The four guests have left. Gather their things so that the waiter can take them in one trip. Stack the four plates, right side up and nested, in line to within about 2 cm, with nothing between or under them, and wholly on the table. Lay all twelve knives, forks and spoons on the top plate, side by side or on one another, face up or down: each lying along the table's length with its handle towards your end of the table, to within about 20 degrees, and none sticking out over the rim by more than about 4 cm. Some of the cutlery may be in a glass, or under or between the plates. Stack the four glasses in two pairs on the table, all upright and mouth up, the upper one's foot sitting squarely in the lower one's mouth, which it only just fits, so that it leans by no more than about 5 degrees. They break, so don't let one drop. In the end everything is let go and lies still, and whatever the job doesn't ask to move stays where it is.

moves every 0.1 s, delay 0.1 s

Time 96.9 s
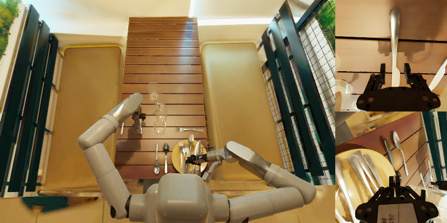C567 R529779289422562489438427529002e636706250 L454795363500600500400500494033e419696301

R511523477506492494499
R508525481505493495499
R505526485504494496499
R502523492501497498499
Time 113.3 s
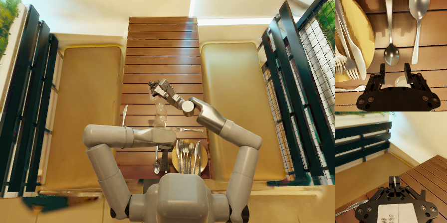C567 R477717387422510562560485578002e594707301 L493784311500600500400500505034e428675298

R516515473507491494499 L470503521
R515515473506491494499 L470503521500500500500
R516516474506492494499 L470502522
R515515474507492494499 L470502522e472517491
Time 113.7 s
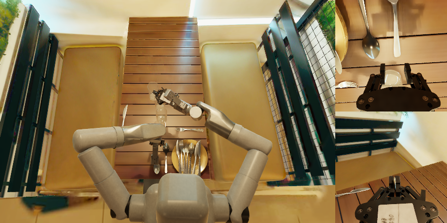C567 R483724375416512552548472583002e604706296 L481785320500600500400500506034e419677295

R515516474506492494499 L470503521e472520491
R515516473506491494499 L472504519500499499500
R515516473506491494499 L471503520
R515516474506492494499 L470504520500500499500
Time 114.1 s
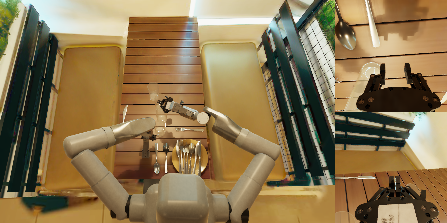C567 R489731364411516542533460585002e611706290 L469786328500600501400500506034e410683291

R515515474506491495499 L470504520e482518492
R515515474506491495499 L470504520e483520493
R516517475506492494499 L471504521500499500500
R515516473506492494499 L471504521500500500500
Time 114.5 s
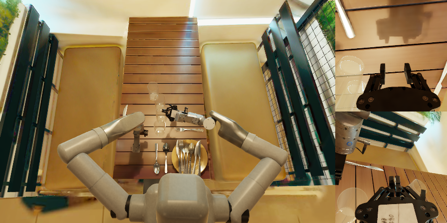C567 R495738353407520532519450585002e617706285 L456788336500600500400500508034e404688288

R515515473507492494499 L471503521
R515515473507491494499 L470504520
R515516474506491494499 L470504521500500500500e493514497
R515516475506491494499 L470504521e494514498
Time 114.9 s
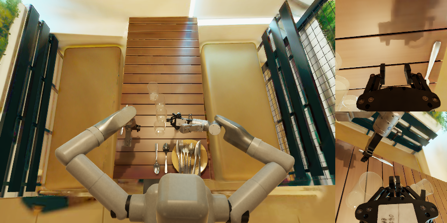C567 R501745342406525522503441581002e622706279 L444789344499600500400499510034e402691287

R514516474506491494499 L472504520
R515516474506492494499 L471503520
R515515473506492495499 L470504521500500499500
R515515473506491495499 L470505521
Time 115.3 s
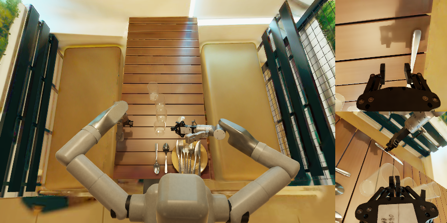C567 R508752331406532513487434574002e626706273 L432790353500600500401500511034e401696287

R514516473506491494499 L475511517
R514516474506492494499 L481517514500500500500e506507508
R515515473506491494499 L491512506e507498507
R515515473506491494499 L495504501
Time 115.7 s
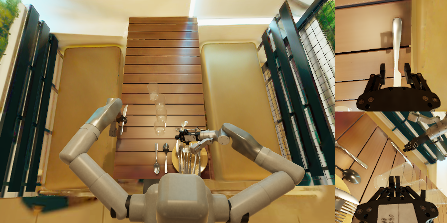C567 R514759320408540503472429565002e629706268 L424795358501600499401501511034e402699289

R514515474506492495499 L498499501
R514516473506492495499
R515516473506491494499
R515516472506491494499 Le503493502
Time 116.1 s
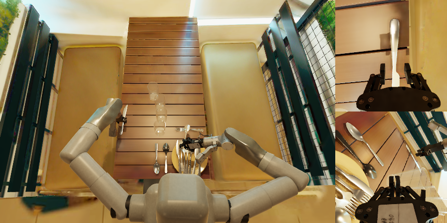C567 R520766309412547496458426553002e632706261 L424795358500600500401500511034e403697290

R514516473506491494499 Le504492502
R514516473505491494499
R514516473505492495499
R514516472506492495499
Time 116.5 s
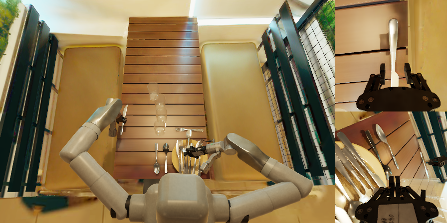C567 R526773298418556490445426540002e634707255 L424795358500600500401500511034e404696290

R514517472506491494499
R514517472505491494499
R514518473505491495499
R513519473506492495499
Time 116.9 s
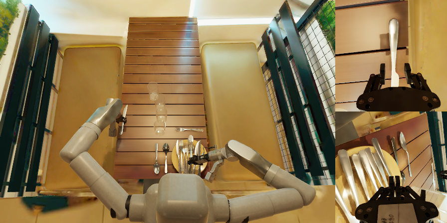C567 R533780288425564485434429524002e636708249 L424795358500600500401500511034e404696290

R510522479505493495499
R507524483503493496499
R503522490501496498499
R500520495
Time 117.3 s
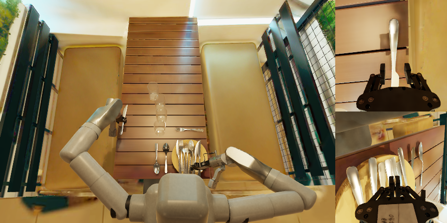C567 R536789281430569483429431514002e636709247 L424795358500600500401500511034e404696290

R500512498499500499525
R501504498499500499525
R501500500500500500519
R500500500500500500505
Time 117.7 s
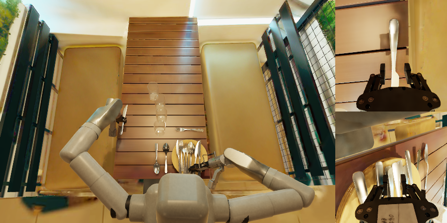C567 R536792281430569483429431515025e636709248 L424795358500600500401500511034e404696290

R503491500
R505484501
R504487503
R503489502
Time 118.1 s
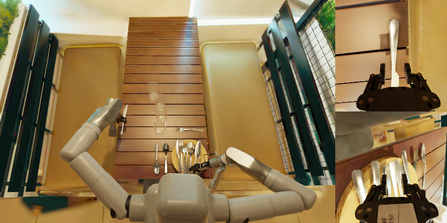C567 R537788281430569483429432515026e637708245 L424795358500600500401500511034e404696290

R503488501
R503488501
R503491501
R502492501
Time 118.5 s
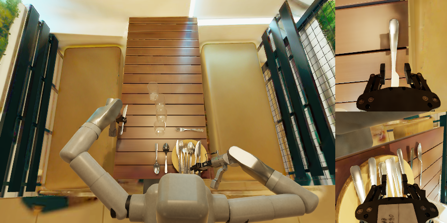C567 R538784281430569483429432515026e637708243 L424795358500600500401500511034e404696290

R502493501
R502493501
R502493501
R501494501
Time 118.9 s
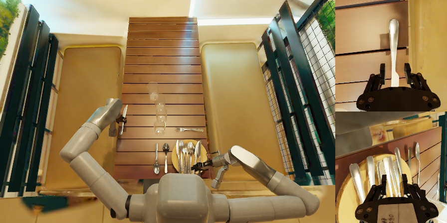C567 R539781282430569483429432515026e637708241 L424795358500600500401500511034e404696290

R501497501
R500499500
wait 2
L500503500
L500506500
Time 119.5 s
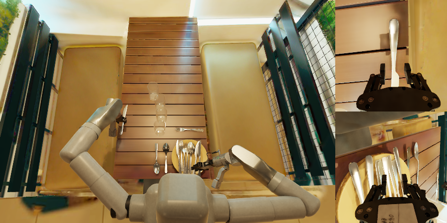C567 R539780282430569483429431515026e637708241 L424795358501600500401501511034e404696290

L500508499
L499507500
L499507500
L499507500
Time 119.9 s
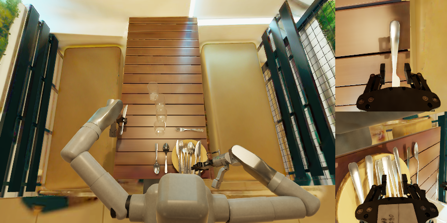C567 R539780282430569483429431515026e637708241 L424798358500600500401500511034e404697291

L499506500
L499506500
L500506500
L500507500
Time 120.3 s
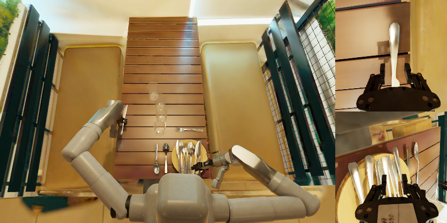C567 R539780282430569483429431515026e637708241 L424800357500600500401500511034e405698291

L500507501
L500507501
L500507500
L499505500
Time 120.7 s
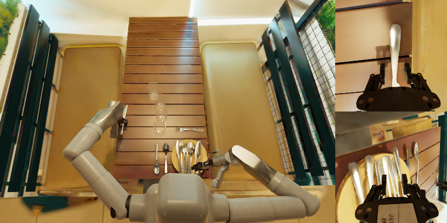C567 R539780282430569483429431515026e637708241 L424803358500600500401500511034e405700292

L499503500
L500502501
L500502501
L500503501
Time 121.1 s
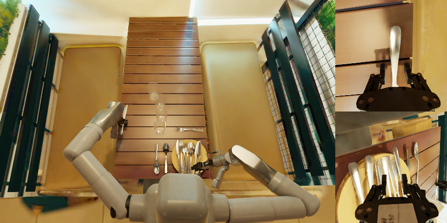C567 R539780282430569483429431515026e637708241 L424804357500600500401500511034e405700292

L500503501
L500503500
L499502500
L499503500
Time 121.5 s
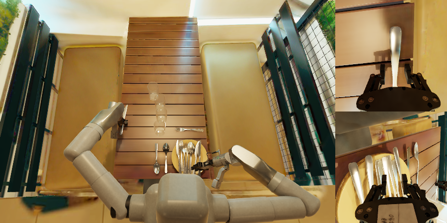C567 R539780282430569483429431515026e637708241 L424805358500600500401500511034e405701292

L500503501
L499504500
L499505499
L500500500
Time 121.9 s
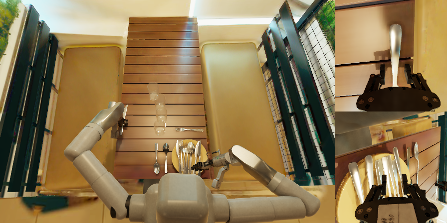C567 R539780282430569483429431515026e637708241 L424805359501600501401501511034e406701292

L500500500
hold
L498501500
L498501499500500500487
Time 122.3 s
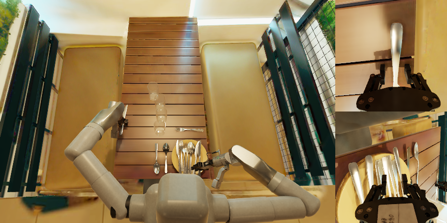C567 R539780282430569483429431515026e637708241 L424805359501600500401501511034e406701293

L499502499500500500487
L499502499500500500483
L499503499500500500489
L499503499500500500482
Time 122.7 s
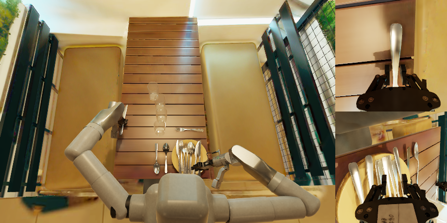C567 R539780282430569483429431515026e637708241 L424806359501600501401501511014e406701292

L499502499500500500486
L499492499500500500489
L499483499500500500490
L498473501500499500490
